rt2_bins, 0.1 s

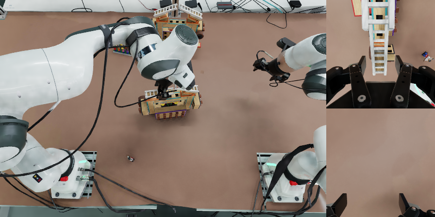R 419 -410 201, 25 5 -97, -49 -86 -17, 88. L 292 88 282, -3 24 -97, -99 -13 0, 55. Camera -49 58 1044, 33 1 -95, 1 -100 -1

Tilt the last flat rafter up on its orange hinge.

0 128 128 128 128 128 128 0 128 129 122 128 128 128 96
